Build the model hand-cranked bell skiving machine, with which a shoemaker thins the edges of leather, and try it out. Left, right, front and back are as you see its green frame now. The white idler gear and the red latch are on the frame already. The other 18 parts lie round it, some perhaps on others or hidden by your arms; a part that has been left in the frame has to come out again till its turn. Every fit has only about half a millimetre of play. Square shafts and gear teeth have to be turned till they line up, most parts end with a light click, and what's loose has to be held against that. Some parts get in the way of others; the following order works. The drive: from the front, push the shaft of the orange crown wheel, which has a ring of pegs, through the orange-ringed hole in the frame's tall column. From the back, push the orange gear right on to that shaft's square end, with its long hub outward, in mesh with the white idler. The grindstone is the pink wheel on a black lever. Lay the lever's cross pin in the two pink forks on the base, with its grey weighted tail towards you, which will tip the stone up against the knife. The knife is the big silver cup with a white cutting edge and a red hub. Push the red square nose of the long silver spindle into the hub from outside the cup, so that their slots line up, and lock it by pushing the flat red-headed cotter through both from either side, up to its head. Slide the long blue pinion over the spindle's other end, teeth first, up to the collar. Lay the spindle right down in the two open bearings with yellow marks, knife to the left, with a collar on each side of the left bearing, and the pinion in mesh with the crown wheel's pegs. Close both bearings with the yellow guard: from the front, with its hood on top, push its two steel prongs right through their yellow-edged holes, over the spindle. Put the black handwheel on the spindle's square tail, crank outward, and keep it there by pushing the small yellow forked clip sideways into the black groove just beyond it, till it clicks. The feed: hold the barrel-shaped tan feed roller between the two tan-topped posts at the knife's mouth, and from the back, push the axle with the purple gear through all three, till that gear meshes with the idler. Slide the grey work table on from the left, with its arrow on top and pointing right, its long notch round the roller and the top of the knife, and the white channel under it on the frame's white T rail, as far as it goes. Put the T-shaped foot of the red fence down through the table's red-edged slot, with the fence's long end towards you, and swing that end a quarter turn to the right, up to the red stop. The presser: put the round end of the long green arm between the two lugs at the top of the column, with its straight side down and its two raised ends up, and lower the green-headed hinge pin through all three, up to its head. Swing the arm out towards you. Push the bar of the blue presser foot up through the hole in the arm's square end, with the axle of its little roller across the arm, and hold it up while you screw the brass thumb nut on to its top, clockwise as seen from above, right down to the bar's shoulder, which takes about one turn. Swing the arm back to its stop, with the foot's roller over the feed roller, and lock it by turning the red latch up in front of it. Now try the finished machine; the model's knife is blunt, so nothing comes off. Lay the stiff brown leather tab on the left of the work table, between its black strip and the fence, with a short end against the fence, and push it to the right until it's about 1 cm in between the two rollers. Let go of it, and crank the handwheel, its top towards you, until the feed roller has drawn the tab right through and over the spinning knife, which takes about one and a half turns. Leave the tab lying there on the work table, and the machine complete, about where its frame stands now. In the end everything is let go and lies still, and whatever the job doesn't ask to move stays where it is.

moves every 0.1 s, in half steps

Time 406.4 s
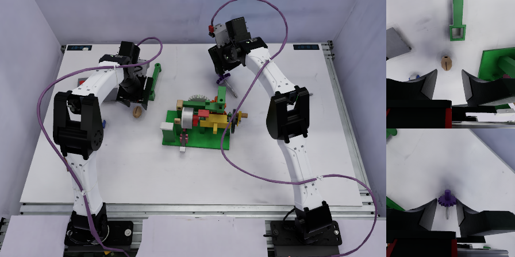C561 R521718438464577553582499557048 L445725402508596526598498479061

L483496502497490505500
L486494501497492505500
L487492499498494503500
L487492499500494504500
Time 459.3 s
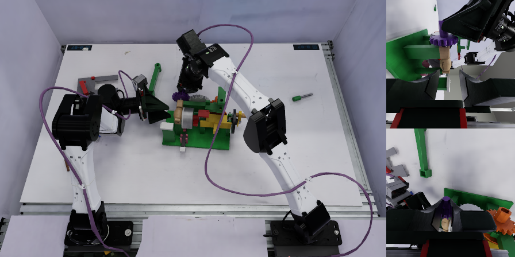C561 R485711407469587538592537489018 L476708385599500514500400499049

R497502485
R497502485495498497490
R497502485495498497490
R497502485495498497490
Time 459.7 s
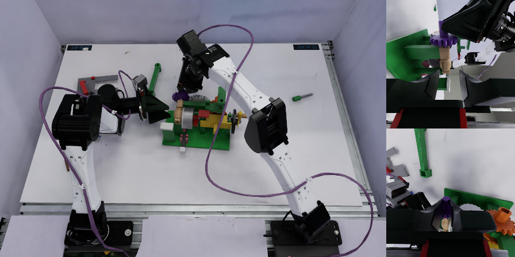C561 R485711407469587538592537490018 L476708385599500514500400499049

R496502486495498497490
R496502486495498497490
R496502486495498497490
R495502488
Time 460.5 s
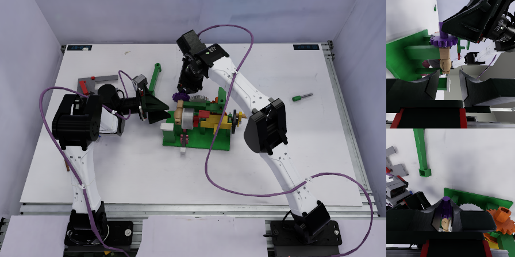C561 R486711406470588537593536489018 L476708385599500514500400499049

R500500496498500499490
R507500504
R507500504500500500514
R507500504500500500506
R507500504500502500518
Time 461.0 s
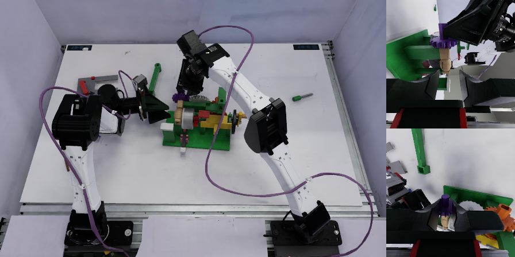C561 R486711404469589534593536489027 L476708385599500514500400499049

R505502516504504500510
R506510522505504498509
R505514524506504497500
R503512523506504497500
R501512519505504498500
R501512519505504498500
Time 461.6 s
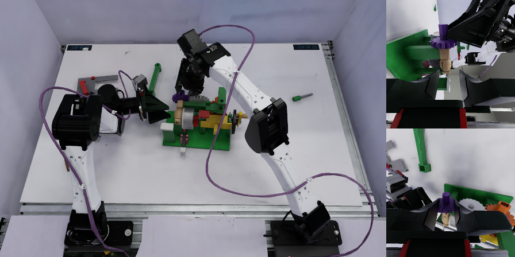C561 R486710404469589534592537489036 L476708385599500514500400499049

R499512518505502498500
R498512515
R498512515498498512500
R499512518492496527500
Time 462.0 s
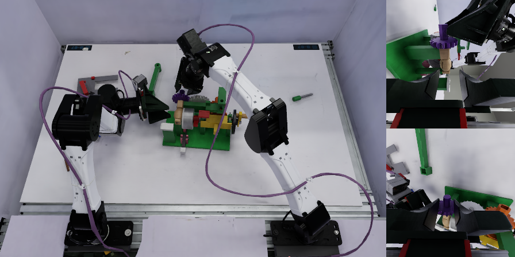C561 R485711406468588536592538490036 L476708385599500514500400499049

R501510519486492541500
R504496518483490550500
R499472511482488556500
R500460512485488556500
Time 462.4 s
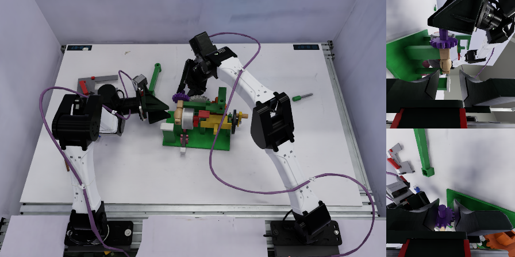C561 R485716408450582526583555488036 L476708385599500514500400499049

R503456515487490557500
R505456519486490558500
R505460516486490558500
R499460513485488560500
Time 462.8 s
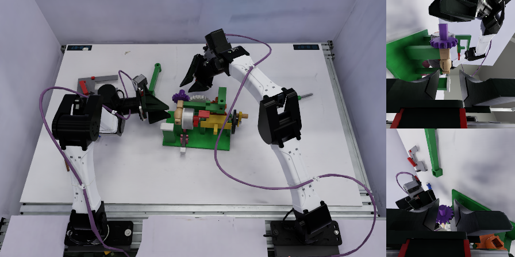C561 R488714414432570522569571486036 L476708385599500514500400499049

R489472499485486547500
R483480486488486534487
R482492479487488523487
R485494478490490517477
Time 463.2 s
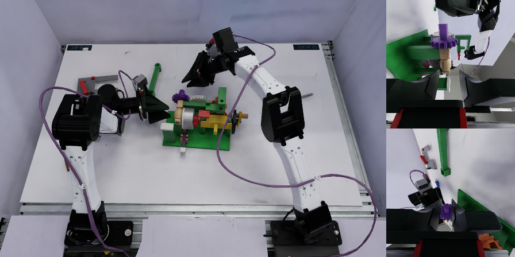C561 R488711415423560520559580486022 L476708385599500514500400499049

R488498480490492513485
R491502479490492510490
R494500483491494509500
R496500486494496506500
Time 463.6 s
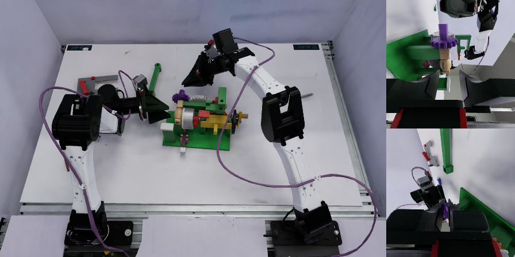C561 R486710414420557516556582486009 L476708385599500514500400499049

R498504492496498503500
R500504496
R497494498500498500491
R496492495502498501491
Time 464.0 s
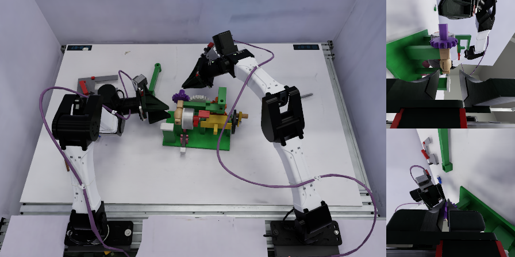C561 R486712412419557514555582484003 L476708385599500514500400499049

R493494492503498499495
R493494487
R496494491
R498486495
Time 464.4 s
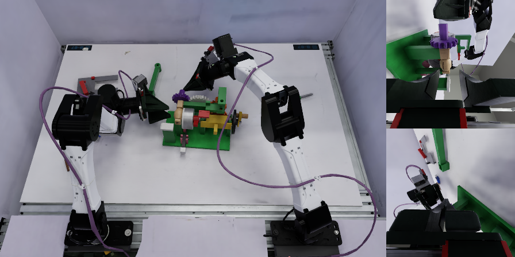C561 R487715411419558512556581482000 L476708385599500514500400499049

R496472500506500501500
R495468502508500502500
R496468500506500501500
R496470500506500501500
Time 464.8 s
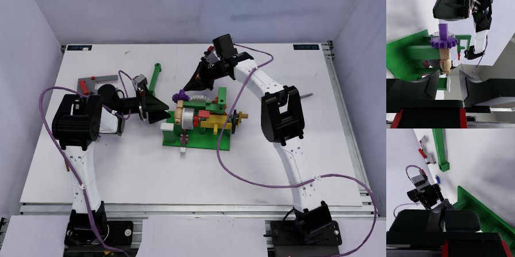C561 R487715411419558512555581482000 L476708385599500514500400499049

R496470500506500501500
R497472501506500501500
R497472501506500501500
R499480502
R502490501
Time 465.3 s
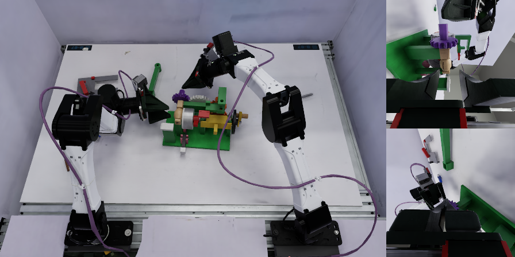C561 R486710411418556514554583485000 L476708385599500514500400499049

hold
R502512501
R502512501
R501510503
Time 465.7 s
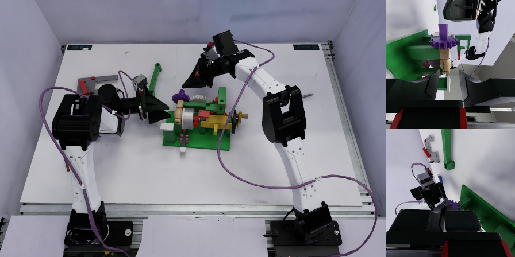C561 R486710411419556514555583485000 L476708385599500514500400499049

R501510503
R501510503
R501508503
R501508503
R502508501
R502508501
R502508501
R502508501
R500506500
R500506500
R499506497
R498506495
R499508493
R499504490
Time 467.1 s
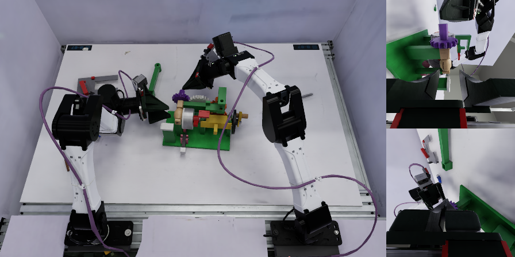C561 R486712411419557514555582484000 L476708385599500514500400499049

R497496489
R497488489
R494478490
R495468493506500501500
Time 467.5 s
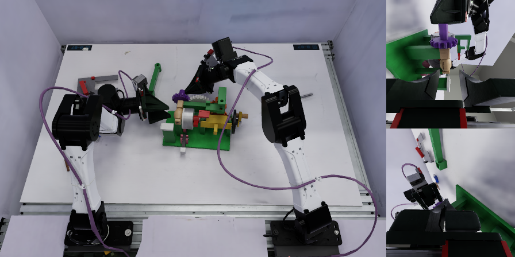C561 R487717409420559512556581482000 L476708385599500514500400499049

R494458494508500502500
R495454497508500502500
R496454495507500504500
R496458495507500504500
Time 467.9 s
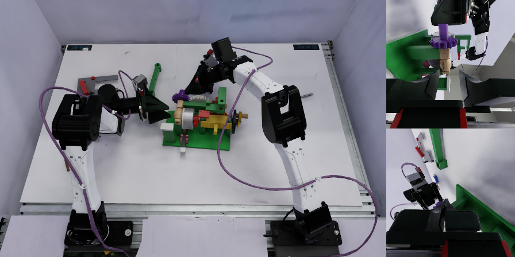C561 R486716408420559512557581483000 L476708385599500514500400499049

R496460495507500504500
R496460495507500504500
R493460492505500503500
R492462486503498504500
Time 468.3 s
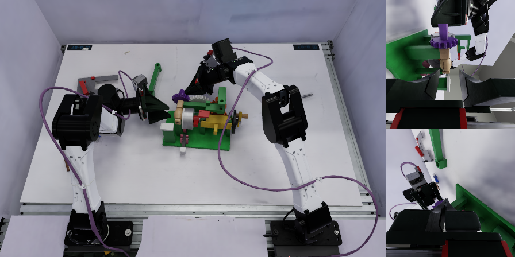C561 R486716408420559512557581483000 L476708385599500514500400499049

R489464482500496504500
R488464480498496503500
R492464482498496503500
R492466477497496505500
